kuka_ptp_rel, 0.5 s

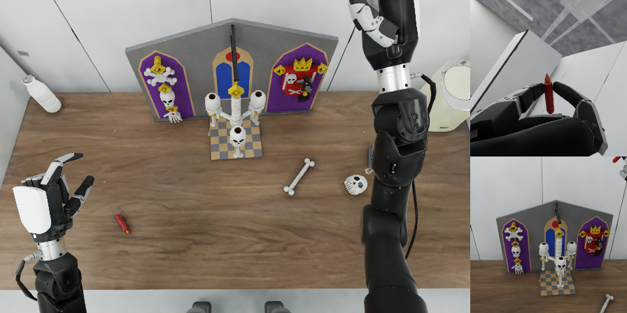R joints -52 -21 -8 0 35 25 -1, 554 -171 540, 8 89 44, 79 -32 51, 10, tips -7 141 175, -4 170 170, -12 129 110, -34 125 105, -51 127 109. L joints 7 22 18 -28 36 -3 3, 398 318 232, 75 -58 -32, 45 9 89, 50, tips 56 120 171, 51 192 164, 41 131 105, 62 128 97, 78 128 96. Camera 149 0 849, 41 0 -91, -1 -100 0

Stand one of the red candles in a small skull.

R: PTP_REL {A1 -0.14, A2 -6.55, A3 17.41, A4 -0.66, A5 20.13, A6 -0.07, A7 -20.29}
R: GRIP(0.0)
L: GRIP(55.7)
